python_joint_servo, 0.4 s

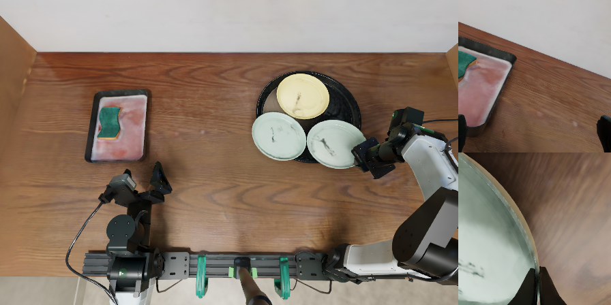R joints -22 97 63 -51 -6 38, 291 -351 65, 11 5 -99, -86 -49 -12, 3. L joints -1 0 0 -8 -5 -19, 241 266 160, 99 9 -14, 13 -94 31, 92. Camera 63 35 789, 34 1 -94, 1 -100 0
right.servo_j([-0.380, 1.697, 1.091, -0.888, -0.101, 0.665])
right.gripper.move(0.003)
left.servo_j([-0.019, 0.008, 0.001, -0.136, -0.089, -0.336])
left.gripper.move(0.092)

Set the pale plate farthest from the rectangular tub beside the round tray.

right.servo_j([-0.382, 1.689, 1.246, -1.049, -0.103, 0.664])
right.gripper.move(0.000)
